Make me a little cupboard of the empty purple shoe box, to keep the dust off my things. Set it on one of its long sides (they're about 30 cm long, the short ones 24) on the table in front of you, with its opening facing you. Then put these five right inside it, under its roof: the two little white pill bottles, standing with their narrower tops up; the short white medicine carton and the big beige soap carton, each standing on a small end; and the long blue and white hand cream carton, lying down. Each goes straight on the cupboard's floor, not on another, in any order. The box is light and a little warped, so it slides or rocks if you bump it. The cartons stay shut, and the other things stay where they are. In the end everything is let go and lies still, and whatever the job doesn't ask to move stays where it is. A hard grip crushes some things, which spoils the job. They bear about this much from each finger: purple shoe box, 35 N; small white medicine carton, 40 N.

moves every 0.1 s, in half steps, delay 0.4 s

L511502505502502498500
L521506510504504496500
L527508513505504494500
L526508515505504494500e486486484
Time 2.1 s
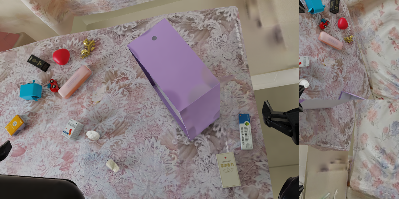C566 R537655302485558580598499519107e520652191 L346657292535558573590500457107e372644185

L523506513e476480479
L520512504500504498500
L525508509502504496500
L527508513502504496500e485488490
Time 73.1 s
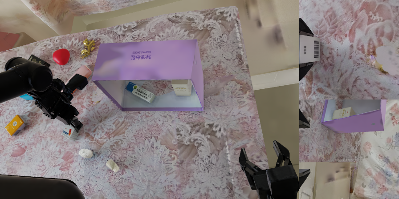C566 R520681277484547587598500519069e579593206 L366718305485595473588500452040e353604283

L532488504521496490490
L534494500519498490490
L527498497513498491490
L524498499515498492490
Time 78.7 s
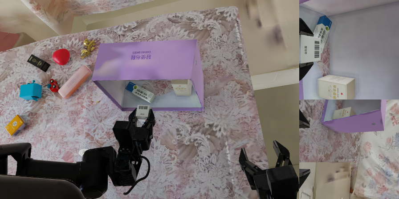C566 R520681277484547587598500519069e579593206 L439702312511543590599503487040e358640256

L508500503504500498490
L510500503506500499490
L512502503
L510500503504500498490e510512483
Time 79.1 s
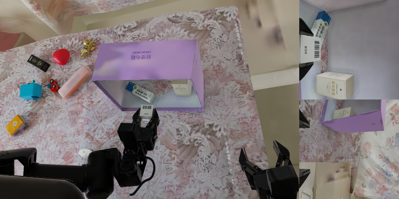C566 R520681277484547587598500519069e579593206 L442703312511540591599502488040e361643253

L508500503e508512481
L506504499502498498490
L510502501
L510502503504500498490
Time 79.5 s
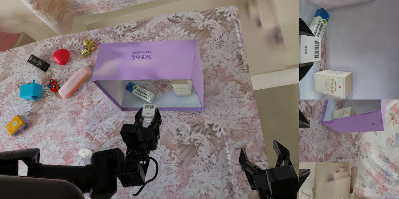C566 R520681277484547587598500519069e579593206 L444703313511537592599501488040e363645253

L509500505
L510500503502500498490
L510500503504500498490
L510500501e510510485
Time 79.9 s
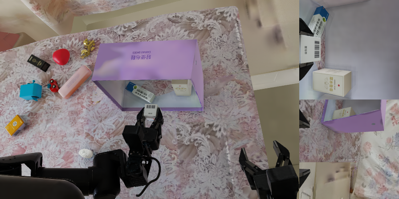C566 R520681277484547587598500519069e579593206 L445704313510535593599501489040e365646250

L508502501502500498490e510510485
L506502501
L504500502
L504498502
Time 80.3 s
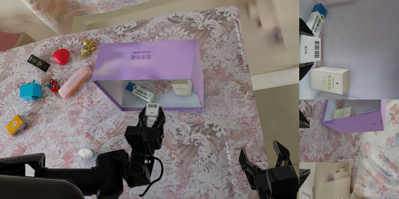C566 R520681277484547587598500519069e579593206 L447704313511532594599500489040e367647250

L504498502
hold
hold
hold
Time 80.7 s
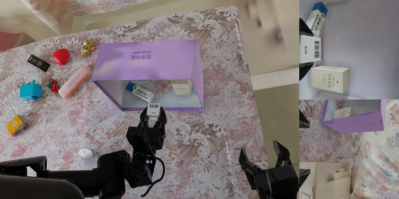C566 R520681277484547587598500519069e579593206 L448704313511532594599500489040e368648248

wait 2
L501500512
L503502525
L503502530
L501500522
L501500522
L503502527
L503500530
L501500528e510504499
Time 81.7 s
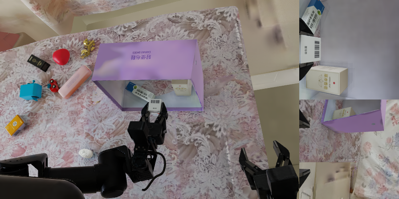C566 R520681277484547587598500519069e579593206 L449705318511532594599500489040e370648250

L503502529e512504497
L501504528
L501504526
L501500526
